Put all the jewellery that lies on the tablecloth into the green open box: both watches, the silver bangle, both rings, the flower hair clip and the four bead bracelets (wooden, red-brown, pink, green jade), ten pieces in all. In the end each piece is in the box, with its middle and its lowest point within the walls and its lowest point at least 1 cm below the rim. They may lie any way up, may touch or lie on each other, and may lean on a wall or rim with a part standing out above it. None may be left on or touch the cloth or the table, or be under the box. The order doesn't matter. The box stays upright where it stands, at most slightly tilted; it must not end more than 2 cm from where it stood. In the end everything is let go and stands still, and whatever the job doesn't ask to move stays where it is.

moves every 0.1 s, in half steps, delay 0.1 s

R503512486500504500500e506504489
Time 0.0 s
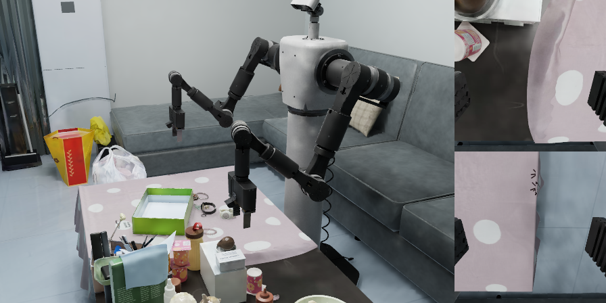C520 R436681795497600500463499593080e496663825 L510685592500600502464498593080e574665613

R516546446499512496500e525514462
R533586397499518491500e547522430
R554612354499524491500e570526402
R578620322499526491500e587522385
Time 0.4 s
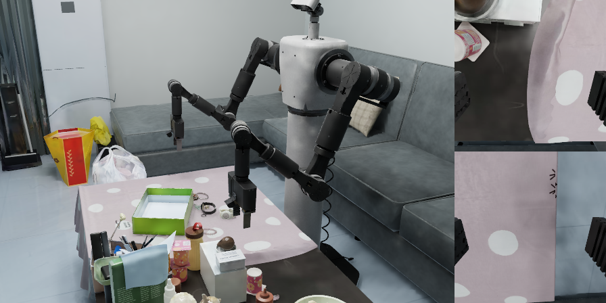C520 R437689786498600501472499596080e500665819 L510685592500600502464498593080e574665613

R601614305498522493500e595514379
R610594306499518497500e598502385
R608568320498514499500e588492398
R594542355496510501500e569488421
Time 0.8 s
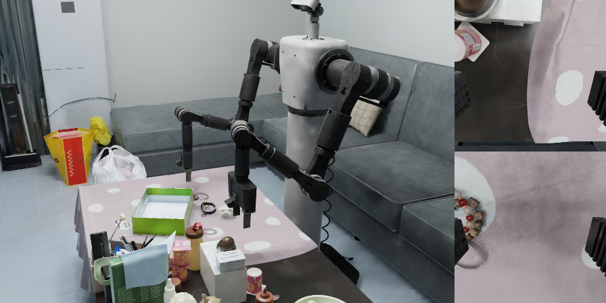C520 R455715745500600501495499600080e519668795 L510685592500600502464498593080e574665613

R563518408e545490453
R530504460e518496479
R510500484
R507500494
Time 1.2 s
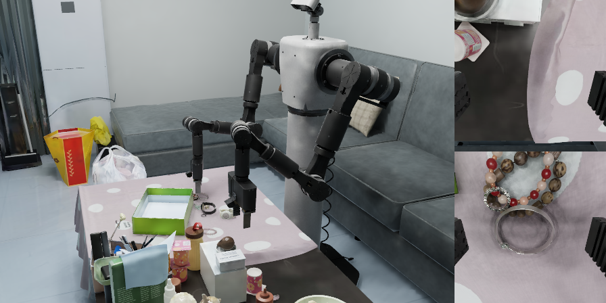C520 R466719729500600499497501600080e528667785 L510685592500600502464498593080e574665613

R506500496
R504498495
R503500497
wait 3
R509518499e508506507
R524550498e518514521
R531558503e518516526
R519532507e512510515
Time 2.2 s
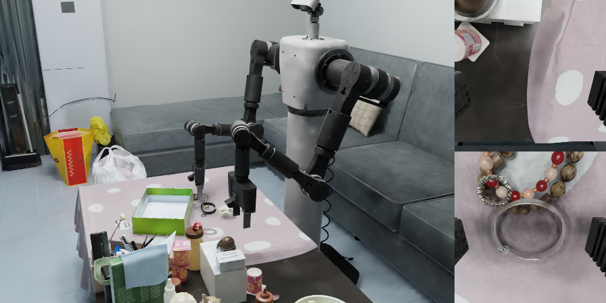C520 R468725728500600499498501600080e530668786 L510685592500600502464498593080e574665613

R505508504
hold
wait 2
R498502499499502502495
R500504500499502502495
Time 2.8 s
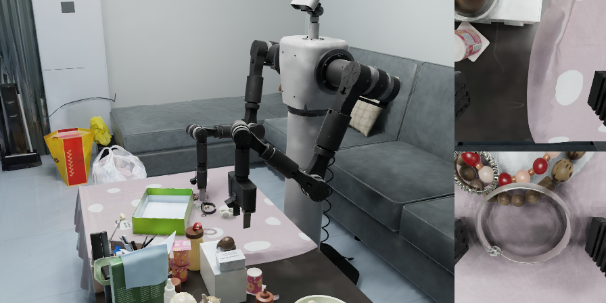C520 R470728728500600499498501600079e531669788 L510685592500600502464498593080e574665613

R502504501
R500506500e477502521
R498506499e471502526
R492504505
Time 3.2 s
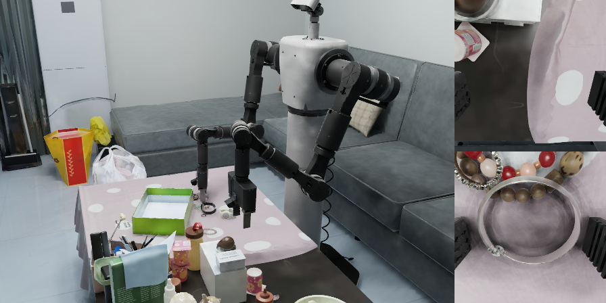C520 R471729728500600499498501600076e530670790 L510685592500600502464498593080e574665613

R497504503
R499504502
R500506500e484500513
R498506499e479500516
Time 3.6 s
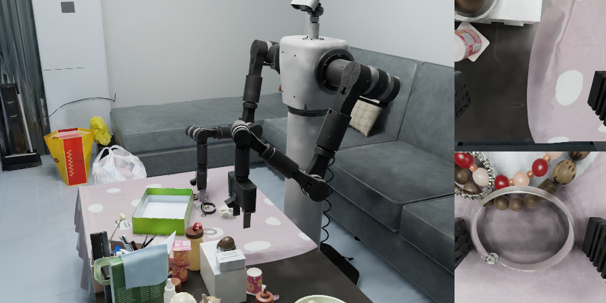C520 R470729729499600499498501600076e528670792 L510685592500600502464498593080e574665613

R500500500
R500500500
R497500501
R499498502
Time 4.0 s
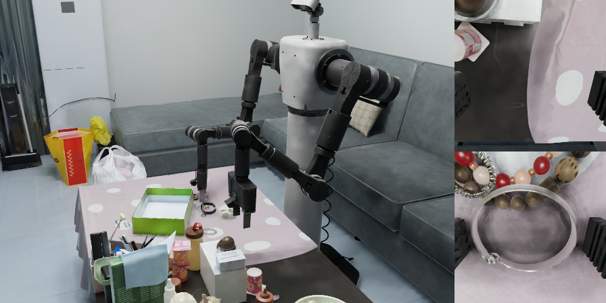C520 R470729728499600500499500600077e526670794 L510685592500600502464498593080e574665613

R499496502
hold
R500498500
R500498500
R500498500500500500466
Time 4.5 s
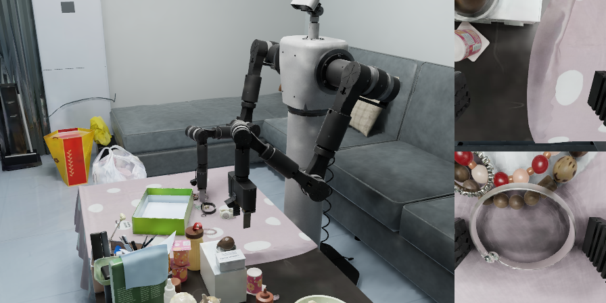C520 R470729729499600500499500600076e525670794 L510685592500600502464498593080e574665613

R500500500500500500466
R498500499500500500482
R498500499500500500484
R500500500500500500484
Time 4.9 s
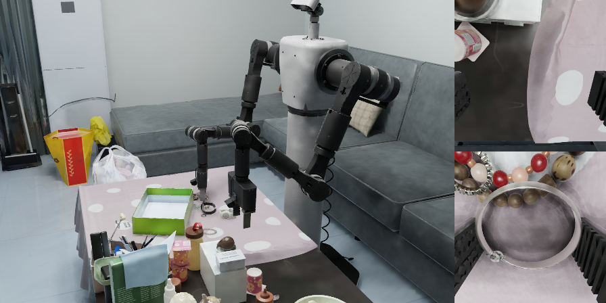C520 R470729729500600500498500600058e525670794 L510685592500600502464498593080e574665613

R500500500500500500484
R498474499
R500448500
R490424486497498503490e473490499
R484408473493496506490e462484494
R468416448491494507490
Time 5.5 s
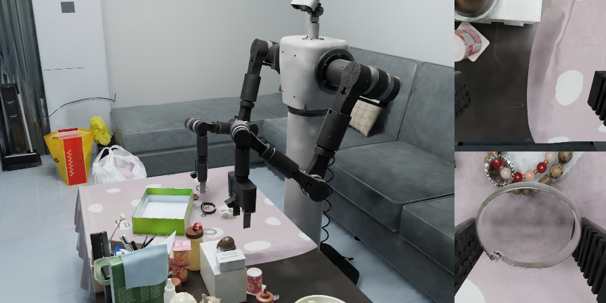C520 R470717727499600498497501600058e522668792 L510685592500600502464498593080e574665613

R458432427491494507490
R459436419493494506490
R457436418493494506490
R461440422492494505490e445448463
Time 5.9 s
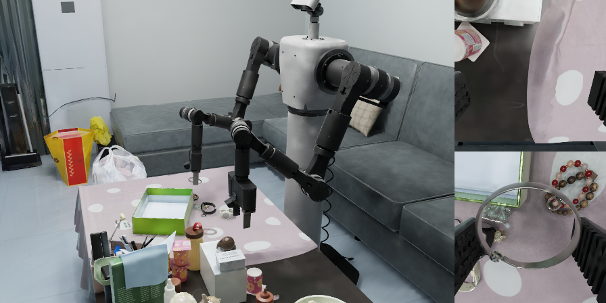C520 R462703713495600493493507599058e513660784 L510685592500600502464498593080e574665613

R466444430492494505490e446452474
R476466466498496506490
R491490495
hold
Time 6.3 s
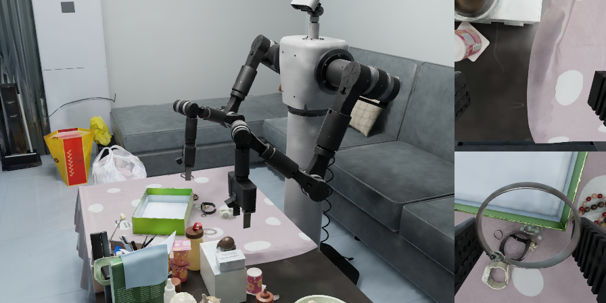C520 R456694702492599489489511599058e506653778 L510685592500600502464498593080e574665613

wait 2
R494508493e501498498
R479530475497500501490e500492489
R465554457494498504490e498486482
R462574448494496504490e498482476
